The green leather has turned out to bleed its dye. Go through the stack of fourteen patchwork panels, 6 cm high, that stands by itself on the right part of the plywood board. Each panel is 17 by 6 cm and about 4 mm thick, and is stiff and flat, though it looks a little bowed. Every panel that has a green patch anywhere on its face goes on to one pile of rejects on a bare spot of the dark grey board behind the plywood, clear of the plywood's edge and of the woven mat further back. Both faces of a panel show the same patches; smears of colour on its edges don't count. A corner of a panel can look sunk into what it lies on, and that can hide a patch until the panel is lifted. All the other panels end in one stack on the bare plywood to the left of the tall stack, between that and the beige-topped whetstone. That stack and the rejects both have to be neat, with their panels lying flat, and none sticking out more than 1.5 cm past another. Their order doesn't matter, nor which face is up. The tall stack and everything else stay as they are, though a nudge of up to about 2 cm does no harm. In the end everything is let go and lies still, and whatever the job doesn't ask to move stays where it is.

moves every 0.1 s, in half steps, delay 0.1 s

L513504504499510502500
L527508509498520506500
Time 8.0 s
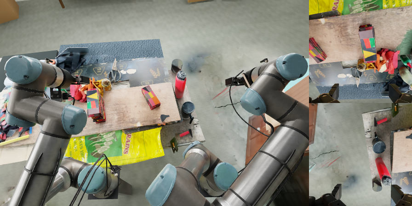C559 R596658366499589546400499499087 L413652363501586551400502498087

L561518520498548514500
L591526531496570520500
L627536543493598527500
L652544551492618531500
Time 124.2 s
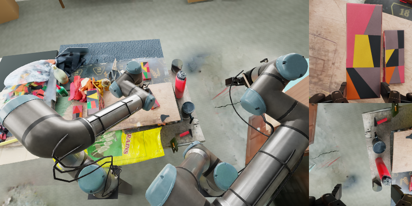C559 R596658366499589546400499499087 L469728385500600500591500542063

L286392433500516500490
L282398432500516500490
L279412429500516500490
L275422428500516500490
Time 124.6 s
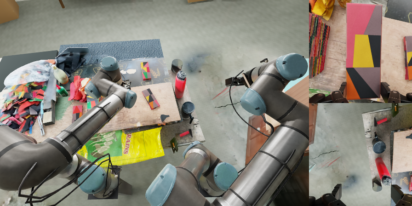C559 R596658366499589546400499499087 L443715377500600500593500536063

L272438426500516500490
L268450425499516502490
L266468425499516502490
L264482424497516501490
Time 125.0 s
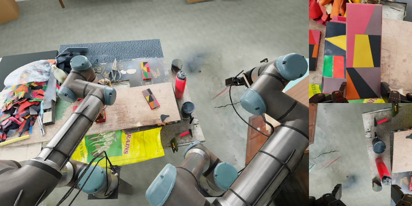C559 R596658366499589546400499499087 L415707369500600500595500530063

L267512427498516499490
L271538428498516499490
L296588436500516500490
L321632442500516500490
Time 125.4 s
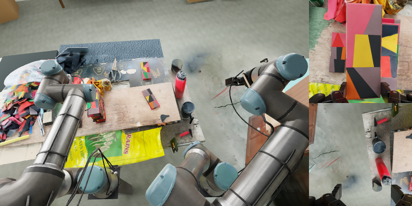C559 R596658366499589546400499499087 L387709361500600500597500524063

L367676455500512500490
L408708466500510500490
L444718478498506499490
L469718484
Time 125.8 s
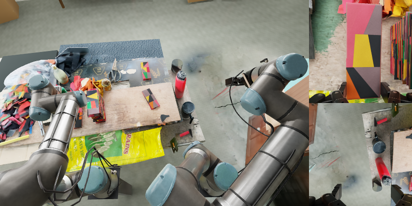C559 R596658366499589546400499499087 L372730357500600500598500519063

L487684489
L494650492
L498608493
L500576494
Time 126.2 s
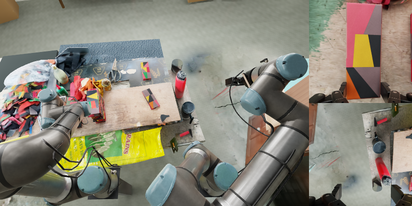C559 R596658366499589546400499499087 L370751356500600500598500518063

L501548496
L501530496
L501516498
L501510498
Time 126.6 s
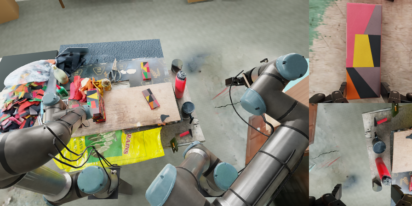C559 R596658366499589546400499499087 L370757356500600500598500518063

L501506498
L501504498
hold
hold
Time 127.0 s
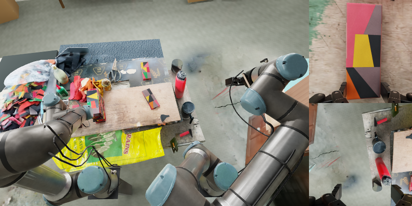C559 R596658366499589546400499499087 L370757355500600500598500518063

hold
hold
L500498500500500500525
L500496500500500500525
L500478500500500500525
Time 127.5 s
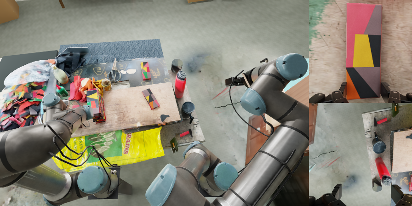C559 R596658366499589546400499499087 L370757355500600499598500518063

L500458500502500501525
L499406502502500501524
L499360502502500501507
L507316504502496501500
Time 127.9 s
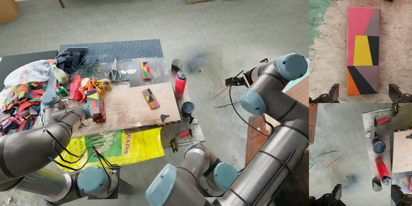C559 R596658366499589546400499499087 L370751355500600499598500518087

L515288505500492500500
L546280515500488500500
L575280522500486500500
L619310534500486500500
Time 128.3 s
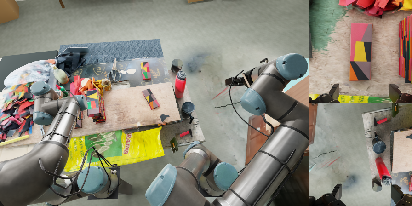C559 R596658366499589546400499499087 L373727357500600499598500522087

L656340544502486501500
L689388552502486501500
L711428557502486501500
L724466562500486500500
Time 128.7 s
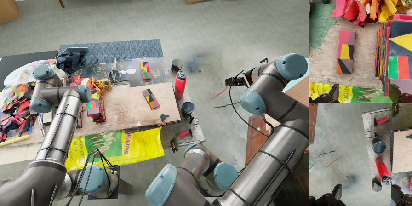C559 R596658366499589546400499499087 L392709362500600499596500527087

L730492563500484500500
L732516564500484500500
L732534564500484500500
L729552565502486501500
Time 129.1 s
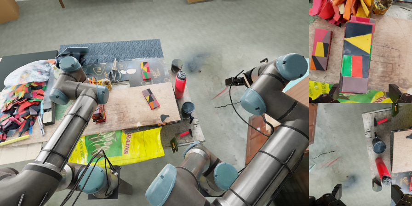C559 R596658366499589546400499499087 L418709370500600499594500534087

L727566565502486501500
L723582564502486501500
L719594562500486500500
L716604561500484500500
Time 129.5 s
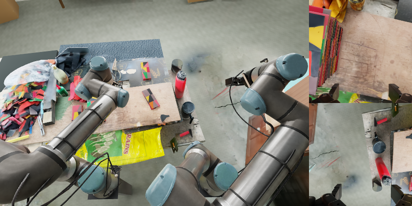C559 R596658366499589546400499499087 L445717378500600499592501539087

L712610560500484500500
L712614560501486498500
L710618559501486498500
L709620557501490498500
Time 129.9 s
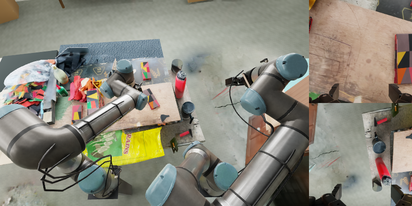C559 R596658366499589546400499499087 L470731385500600499589501545087

L707620556500494500500
L674616548
L643612538
L599594526
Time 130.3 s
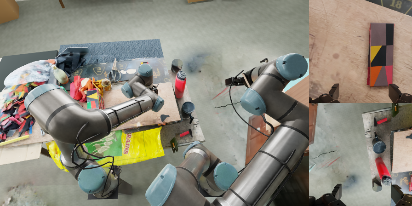C559 R596658366499589546400499499087 L493745392500600499588501547087

L564578516
L537556510
L521540507
L511524504
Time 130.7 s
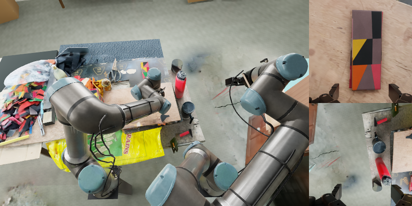C559 R596658366499589546400499499087 L500754393500600499588501547087

L508514502
L506506502
L504504501
hold
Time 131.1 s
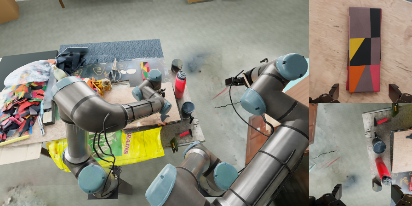C559 R596658366499589546400499499087 L500756394500600499588501547087

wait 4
L499510502
L501522504502498501500
L500526506
L498526506
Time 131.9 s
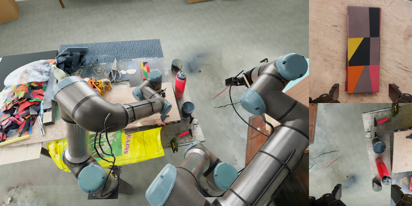C559 R596658366499589546400499499087 L501757394500600500588500548087

L497522503
L497516501
L498510499
L498506499
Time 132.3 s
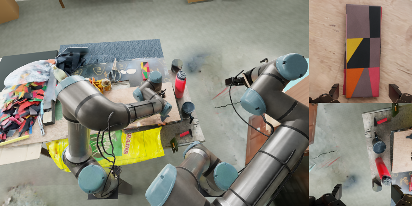C559 R596658366499589546400499499087 L501759395500600500588500548087

L496504499
hold
hold
hold
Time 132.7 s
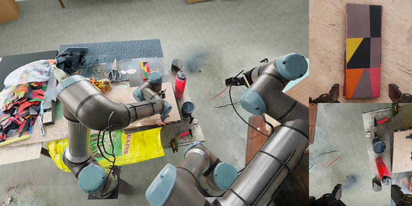C559 R596658366499589546400499499087 L501760394499600500588501548087

hold
L499498502498500499469
L499498502500500500469
L502498501500500500469
hold
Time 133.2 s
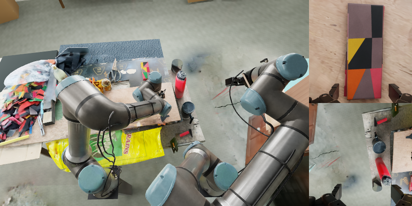C559 R596658366499589546400499499087 L500760395499600500588501548078

L502500501501500498479
L503500499501500498494
L503488499501500498494
L503476499500500500494
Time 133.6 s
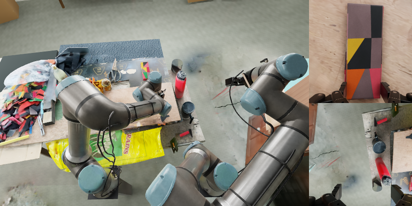C559 R596658366499589546400499499087 L501760395500600500588500548063

L501458498
L500444500
L500446500
L500454500
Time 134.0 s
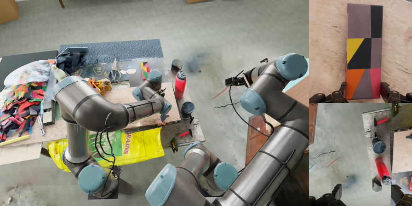C559 R596658366499589546400499499087 L501755395500600500588500548063

L500468500
L500480500
L500488500
L500492500
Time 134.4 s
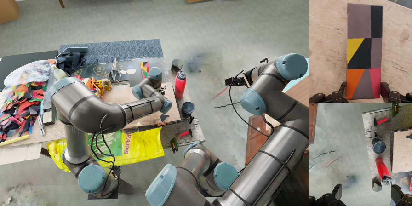C559 R596658366499589546400499499087 L501752395500600500588501548063

L500496500
hold
hold
hold
